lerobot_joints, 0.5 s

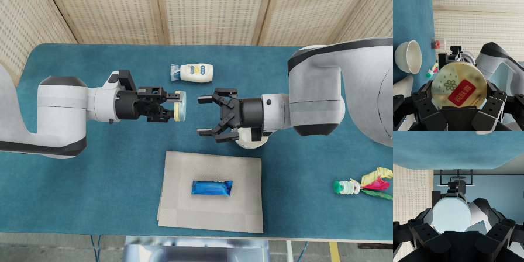R joints 0 17 1 -136 86 99 -17, 462 -4 200, 0 99 -17, -100 0 0, 85. L joints 25 24 -18 -131 -80 93 18, 479 50 213, 1 -100 0, 1 0 100, 73. Camera 153 -6 775, 42 1 -91, 4 -100 0
{"right_j1.pos": 0.3, "right_j2.pos": 16.7, "right_j3.pos": 1.0, "right_j4.pos": -135.5, "right_j5.pos": 86.0, "right_j6.pos": 99.3, "right_j7.pos": -16.6, "right_grip.pos": 100, "left_j1.pos": 24.5, "left_j2.pos": 23.6, "left_j3.pos": -17.9, "left_j4.pos": -131.4, "left_j5.pos": -80.3, "left_j6.pos": 92.9, "left_j7.pos": 18.0, "left_grip.pos": 86}

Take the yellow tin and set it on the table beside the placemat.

{"right_j1.pos": -1.2, "right_j2.pos": 21.3, "right_j3.pos": 1.4, "right_j4.pos": -132.0, "right_j5.pos": 88.4, "right_j6.pos": 92.3, "right_j7.pos": -18.0, "right_grip.pos": 100, "left_j1.pos": 24.5, "left_j2.pos": 23.6, "left_j3.pos": -17.9, "left_j4.pos": -131.4, "left_j5.pos": -80.3, "left_j6.pos": 92.9, "left_j7.pos": 18.0, "left_grip.pos": 40}
